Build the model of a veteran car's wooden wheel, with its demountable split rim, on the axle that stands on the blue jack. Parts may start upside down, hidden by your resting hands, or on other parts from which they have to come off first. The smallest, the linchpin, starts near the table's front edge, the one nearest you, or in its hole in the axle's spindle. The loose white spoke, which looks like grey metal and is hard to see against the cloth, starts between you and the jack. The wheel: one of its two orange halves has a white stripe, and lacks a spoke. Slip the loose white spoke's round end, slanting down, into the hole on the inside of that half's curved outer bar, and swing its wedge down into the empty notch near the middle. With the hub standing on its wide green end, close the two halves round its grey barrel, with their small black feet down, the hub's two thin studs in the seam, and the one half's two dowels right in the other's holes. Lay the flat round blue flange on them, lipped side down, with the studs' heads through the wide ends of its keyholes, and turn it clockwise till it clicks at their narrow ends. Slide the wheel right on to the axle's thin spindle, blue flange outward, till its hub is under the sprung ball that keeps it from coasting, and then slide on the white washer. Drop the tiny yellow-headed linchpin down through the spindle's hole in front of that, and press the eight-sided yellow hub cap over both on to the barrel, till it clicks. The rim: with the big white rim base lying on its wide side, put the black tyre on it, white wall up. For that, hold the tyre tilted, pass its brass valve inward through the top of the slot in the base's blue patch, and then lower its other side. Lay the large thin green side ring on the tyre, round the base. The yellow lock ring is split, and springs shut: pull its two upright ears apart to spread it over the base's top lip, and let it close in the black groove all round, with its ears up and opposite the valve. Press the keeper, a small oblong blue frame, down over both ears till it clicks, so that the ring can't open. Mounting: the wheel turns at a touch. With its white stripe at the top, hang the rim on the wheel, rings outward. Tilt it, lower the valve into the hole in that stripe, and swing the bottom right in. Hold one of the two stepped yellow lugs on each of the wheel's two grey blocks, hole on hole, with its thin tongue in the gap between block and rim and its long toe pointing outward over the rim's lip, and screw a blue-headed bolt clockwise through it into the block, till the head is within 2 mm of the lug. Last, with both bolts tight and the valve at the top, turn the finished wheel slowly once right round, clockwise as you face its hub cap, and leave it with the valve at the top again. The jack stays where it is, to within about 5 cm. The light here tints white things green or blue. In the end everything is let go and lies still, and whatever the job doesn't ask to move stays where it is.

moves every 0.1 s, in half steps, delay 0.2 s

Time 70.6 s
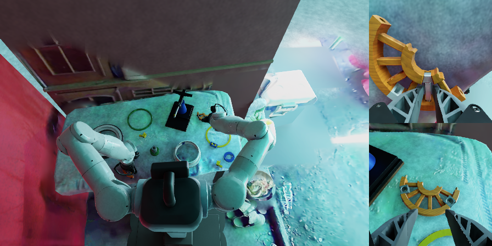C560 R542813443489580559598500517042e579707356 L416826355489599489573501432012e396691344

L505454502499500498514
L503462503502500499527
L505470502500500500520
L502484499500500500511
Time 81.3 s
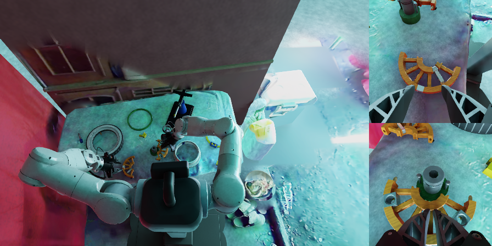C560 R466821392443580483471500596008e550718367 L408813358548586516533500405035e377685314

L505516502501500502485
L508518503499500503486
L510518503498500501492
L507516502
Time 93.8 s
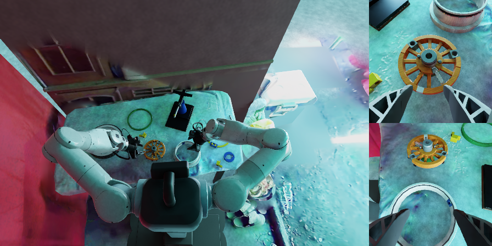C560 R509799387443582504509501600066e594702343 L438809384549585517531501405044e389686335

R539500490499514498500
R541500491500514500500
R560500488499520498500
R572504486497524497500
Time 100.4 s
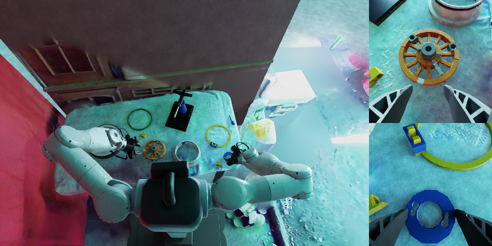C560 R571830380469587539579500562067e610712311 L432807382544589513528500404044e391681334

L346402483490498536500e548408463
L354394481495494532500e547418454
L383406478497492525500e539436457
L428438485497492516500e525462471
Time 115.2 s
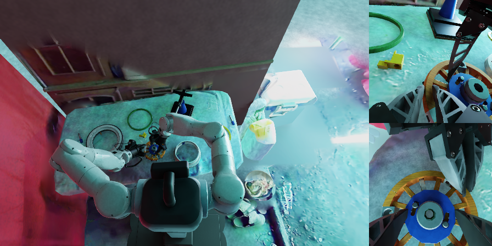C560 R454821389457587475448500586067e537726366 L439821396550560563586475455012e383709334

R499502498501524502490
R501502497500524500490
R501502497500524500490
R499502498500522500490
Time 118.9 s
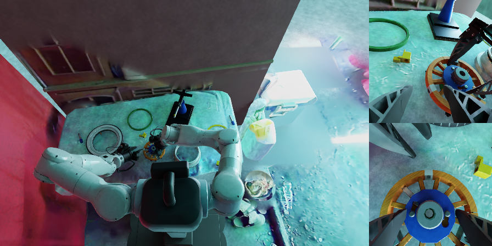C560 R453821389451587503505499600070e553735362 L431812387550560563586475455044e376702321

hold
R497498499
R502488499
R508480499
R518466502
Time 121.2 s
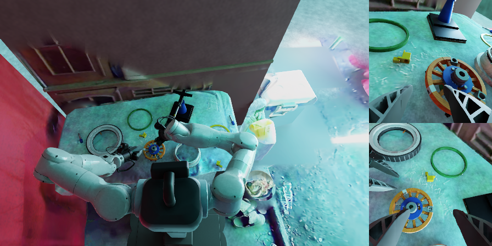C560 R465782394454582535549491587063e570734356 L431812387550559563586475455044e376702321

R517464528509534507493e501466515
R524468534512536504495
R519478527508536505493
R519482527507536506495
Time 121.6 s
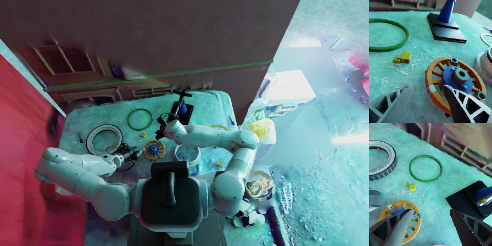C560 R469772402463576553573489567053e569732357 L431812387550559563586475454044e376702321

R520486529508534505494
R520492531508536505500e483494511
R520498529509536507495e479490512
R520502529508536505500
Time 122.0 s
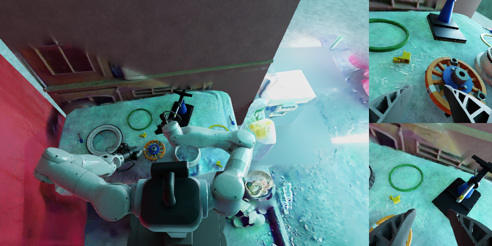C560 R473769408475571566589489545045e566733359 L431812387550559563586475454044e376702321

R521508528508536505500
R518512525508536505500
R519518521506536504500e462394540
R519508527511536502500
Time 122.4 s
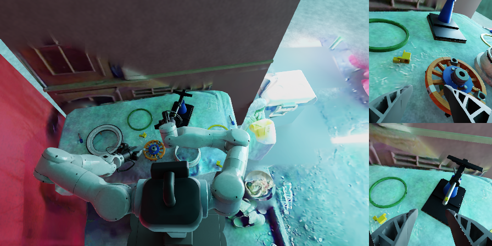C560 R477769413491566575598493518042e560730361 L431812387550559563586475454044e376702321

R518508525513534501500
R515514516509528501500e439424514
R513508517508522499500
R508506514506518500500
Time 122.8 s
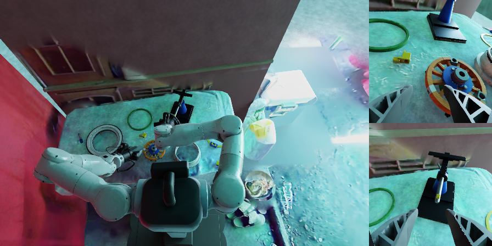C560 R480773416508562578600497493042e550713367 L431812387550559563586475454044e376702321

R507512506504516500500e460470502
R507508506504514500500e461470500
R505506507504514500500
R505508507505514502500
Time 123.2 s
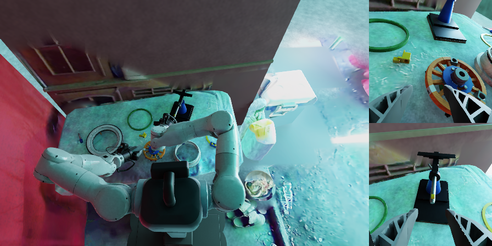C560 R481776417517560578598498480042e541705368 L431812387550559563586475454044e376702321

R503508503503510501500
R505502502e482480498
R503498503e489482498
R502496506
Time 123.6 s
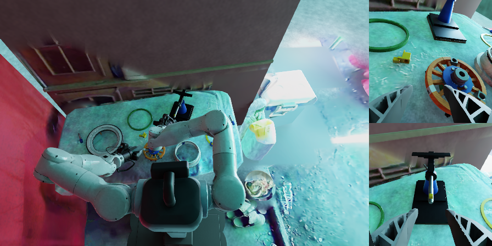C560 R481778418522558578596500472042e536703368 L431812387550559563586475454044e376702321

hold
hold
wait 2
R506514521500500500482
R512526538502500499482
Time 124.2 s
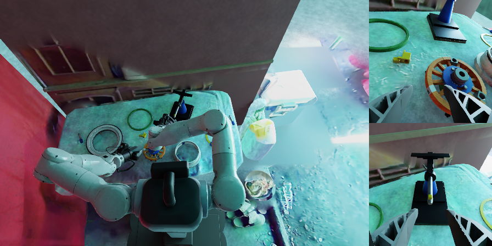C560 R481777418523558578596500472042e535701368 L431812387550559563586475454044e376702321

R517530539502502499490
R510520522e487488499
R507514519e484478497
R505506526
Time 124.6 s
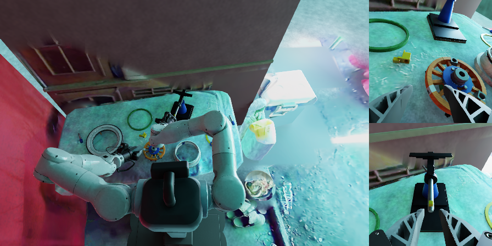C560 R483782424523558578596500472024e535704368 L431812387550559563586475454044e376702321

R508512522
R508514514
R506512511e490490497
R503508507e486484497
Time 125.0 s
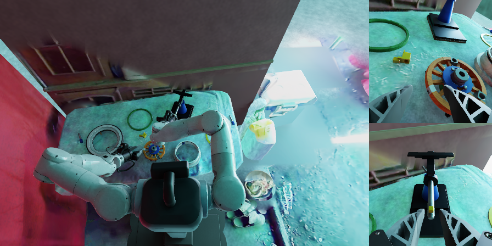C560 R484784428523557579596501472023e533702368 L431812387550559563586475454044e376702321

R502500510
R504502509
R504506509
R504508509
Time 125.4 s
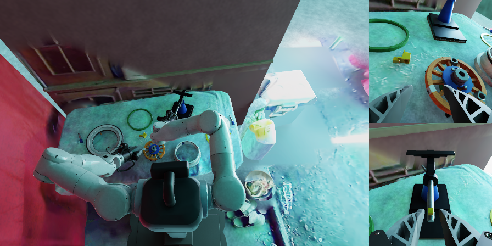C560 R485785430523557579596500472023e532701368 L431812387550559563586475454044e376702321

R504506505e491492499
R503504501e490488497
hold
R501498502500500500477
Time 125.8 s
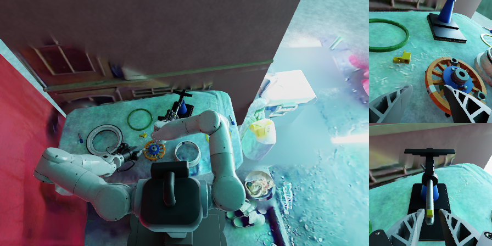C560 R485787431523557579596500472023e531701367 L431812387550559563586475454044e376702321

R500500500500500500477
R498500501500500500491
R500500500500500500494
R500500500500500500494
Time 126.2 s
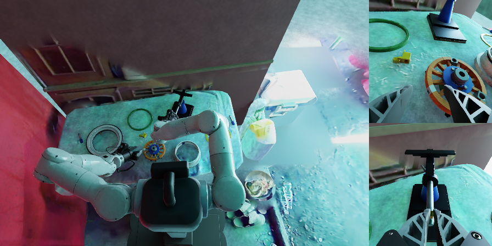C560 R485787432523557579596500472007e531700367 L431812387550559563586475454044e376702321

R500500500500500500494
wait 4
R500488500
R500476500
R498466501
R498460501
R506462493495490504494
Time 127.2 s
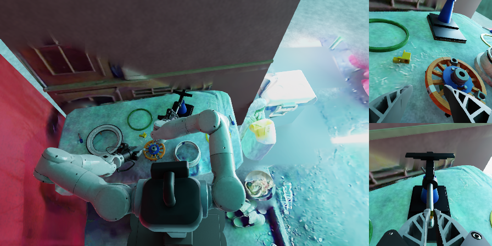C560 R485785432523557579596500472007e531699367 L431812387550559563586475454044e376702321

R514468486492482507494
R525480480492476512494
R525492476489470515494
R531498473487470516494
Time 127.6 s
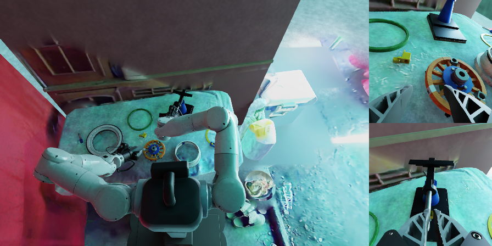C560 R487778431517560578597502478007e539693367 L431812387550559563586475454044e376702321

R531498473489470515494
R532498473489470515494
R533500475489470515494
R534498476489470515494
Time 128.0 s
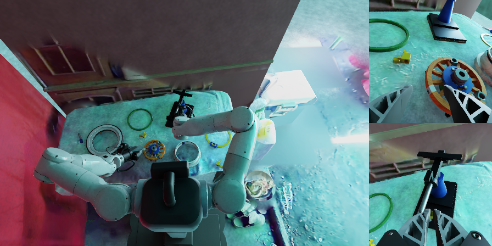C560 R493776426488567573599514503007e563689361 L431812387550559563586475454044e376702321

R533498475488470513494
R534498476488470513494
R534498476489470515494e570518448
R537498480489472515494e563522451
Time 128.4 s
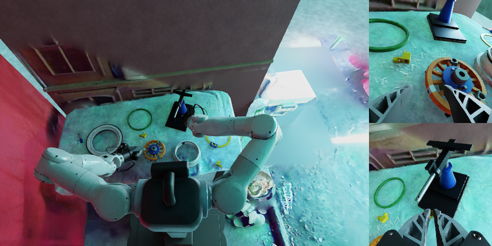C560 R498776420464570561593527524007e581689352 L431812387550559563586475454044e376702321

R536498482489472515494
R523498493495486508494
R522500496496490506494
R518498487493480509494
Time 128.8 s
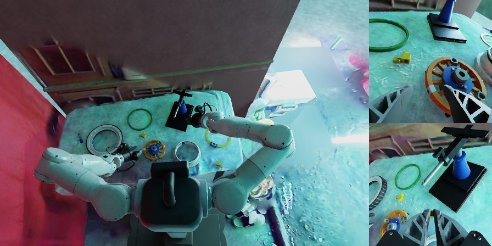C560 R504775415445570546583539541007e592692343 L431812387550559563586475454044e376702321

R527500492493484509494
R516500498497492503494
R513502495497494503494
R511500494495490504494
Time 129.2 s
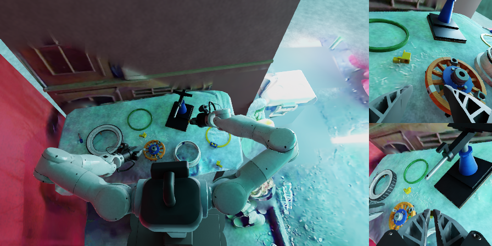C560 R507775413436568536575545548007e595693340 L431812387550559563586475454044e376702321

R516502496497492503494
R513502495497492503494
R512504493495492504494
R513502495497492503494
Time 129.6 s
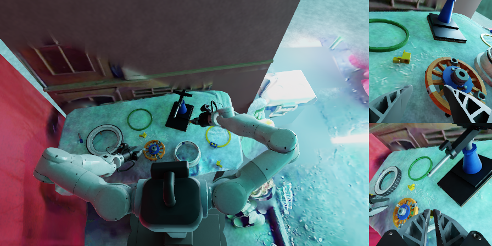C560 R509774412431566530570549552007e596693339 L431812387550559563586475454044e376702321

R511504496496494501494
R506504500
R503504501e504510499
Re505510496
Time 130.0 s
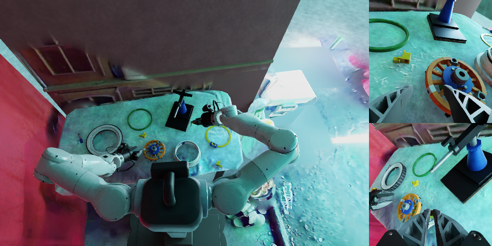C560 R511774411428565525566552554007e596694339 L431812387550559563586475454044e376702321

hold
hold
hold
hold
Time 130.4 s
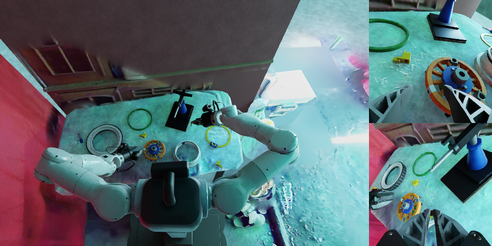C560 R511775410428565524566552554007e596695339 L431812387550559563586475454044e376702321

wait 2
L506502498499500503500e501498502
L519502495497500508500e504496505
L540502487492502514500e506494511
L555496481493506520500e510490515
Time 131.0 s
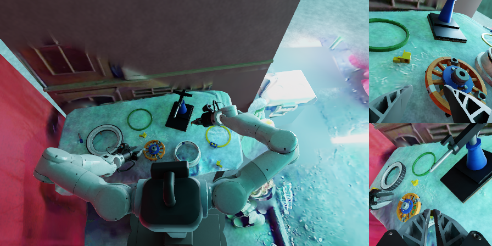C560 R511775411429566524566552554007e596695339 L432812387549561563586476455044e376701322

L559490475494508524500e511490517
L555484475498510524500e511490517
L549478477502512523500e510492515
L538478481503510520500e509492514
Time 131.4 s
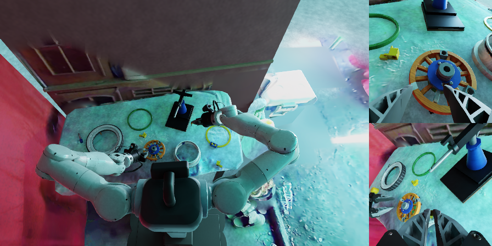C560 R511775411429566524566552554007e596695339 L441812383540571558588489453044e378700324

L524484489502506512500e505494509
L511494494e503498503
hold
hold
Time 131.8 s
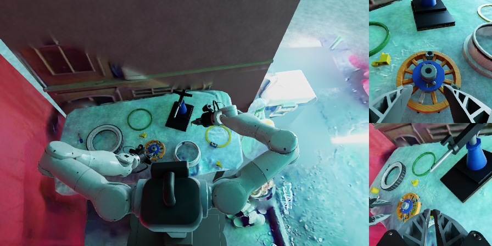C560 R511775411429566524566552554007e596695339 L447808380535574557586499449044e379699327

hold
hold
L503508507501502502517
L508516514500502500517
L506522517500500500509
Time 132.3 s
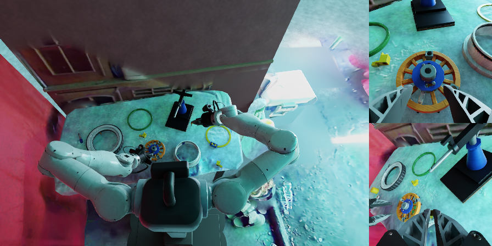C560 R511775411429566524566552554007e596695339 L448808380535574557585500448048e379699327

L504514509
L503512507498500501517
L504514509500500500517
L504516511500500500510
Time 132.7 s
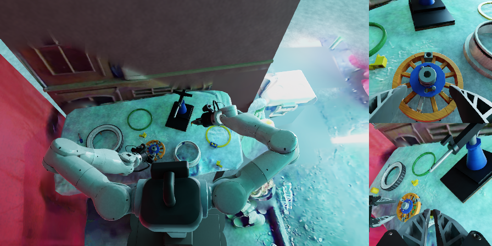C560 R511775411429566524566552554007e596695339 L449811382535574557585500447064e382701331

L504516509
L503510507
L504510505
L505510507
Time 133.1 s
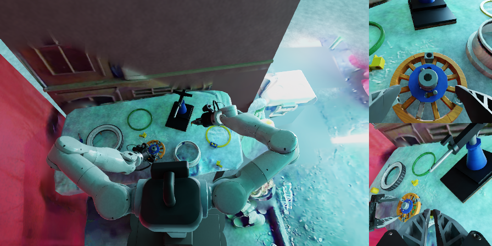C560 R511775411429566524566552554007e596695339 L450814385535574557585501447077e384702334

L503510507
L502510506
L504510505
L503508503
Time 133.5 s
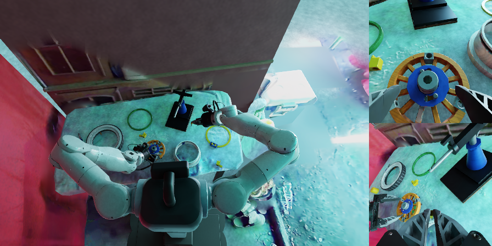C560 R511775411429566524566552554007e596695339 L451816386535574557585501447077e385704336

L501508504
L501508504
L503508503
L503506503
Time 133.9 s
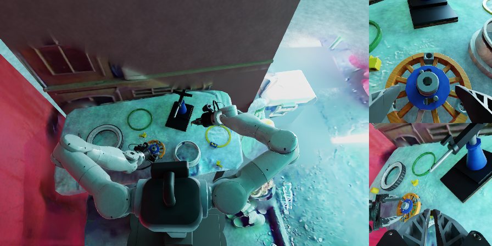C560 R511775411429566524566552554007e596695339 L451817387535574557585501447077e386705337

L501504504
L501506504
L503508503
L503508503
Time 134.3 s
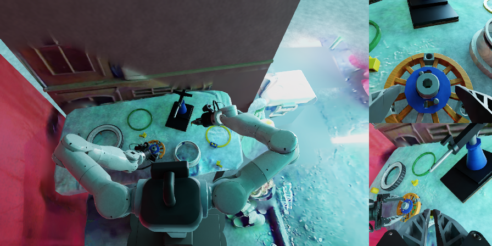C560 R511775411429566524566552554007e596695339 L452818388535574557585501447077e386705338

L503506503
L501506504
L501506504
L501504502
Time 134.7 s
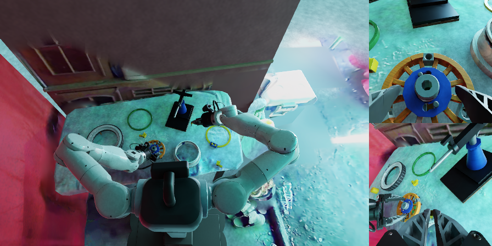C560 R511775411429566524566552554007e596695339 L453819389535574557585501447077e387706339

hold
L502502499499500498475
L502502499499500498475
L499502498500500500486
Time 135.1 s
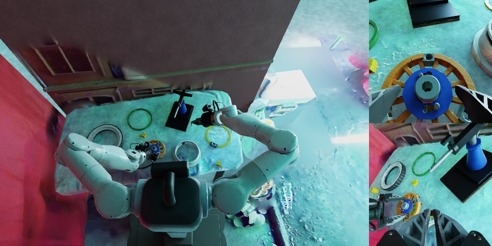C560 R511775411429566524566552554007e596695339 L453820389535574557585501447077e388707339

L499502498500500500487
L500502500500500500487
L499502498500500500487
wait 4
L500478500
L499454498
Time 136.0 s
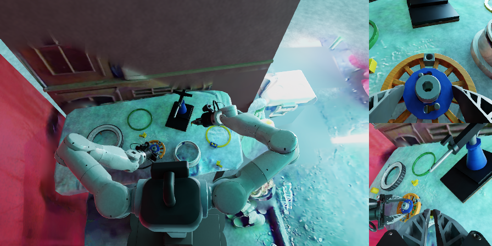C560 R511775411429566524566552554007e596695339 L453820389536574557585500447066e387706339

L502444506503502501490
L505448509506506504490
L511464513516514509490
L515478518523520515490
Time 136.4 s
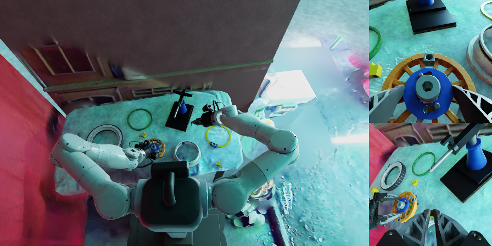C560 R511775411429566524566552554007e596695339 L453812389535575556584502446066e386702337

L516486515523522517490
L517484517523524517490
L517486517523524515490
L516484520523522517490
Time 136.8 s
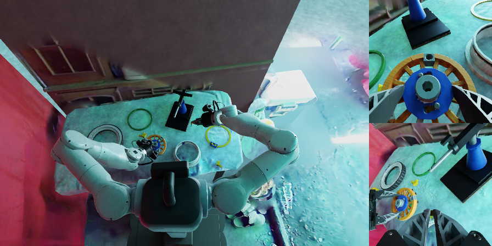C560 R511775411429566524566552554007e596695339 L456808392536569562574520435066e389699339

L514484520523522517490
L517486517523524517490
L514486520525522516490
L513484518525522516490
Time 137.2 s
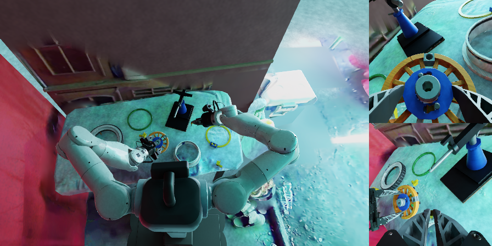C560 R511775411429566524566552554007e596695339 L459805395540563567558539429066e393698344

L513486517523522517490
L515486518523522517490
L514484520523522517490
L514486520523522517490
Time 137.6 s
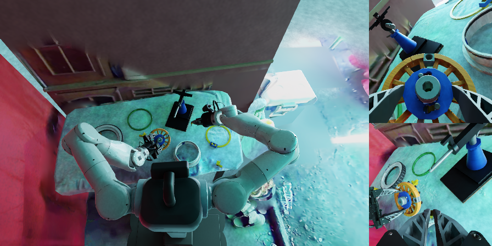C560 R511775411429566524566552554007e596695339 L463803398544556570540558429066e398698347

L514484520526522518490
L514484520526522518490
L515486518523522517490
L516486520523522517490
